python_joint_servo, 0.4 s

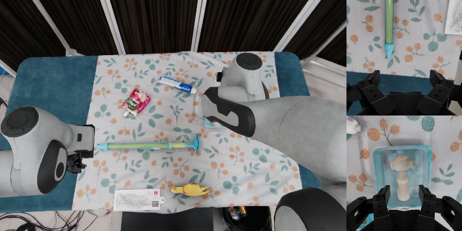R joints -2 23 6 -121 -3 144 -37, 578 -211 83, 0 0 -100, -3 -100 0, 50. L joints 4 -18 2 -161 1 144 44, 371 288 158, 2 1 -100, -99 -10 -2, 84. Camera 232 -9 867, 37 -1 -93, 2 -100 2
right.servo_j([-0.032, 0.401, 0.099, -2.112, -0.061, 2.510, -0.644])
right.gripper.move(0.050)
left.servo_j([0.069, -0.309, 0.034, -2.803, 0.024, 2.516, 0.770])
left.gripper.move(0.084)

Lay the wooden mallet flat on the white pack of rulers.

right.servo_j([-0.034, 0.392, 0.101, -2.121, -0.059, 2.511, -0.646])
left.servo_j([0.089, -0.312, 0.071, -2.785, 0.040, 2.471, 0.839])
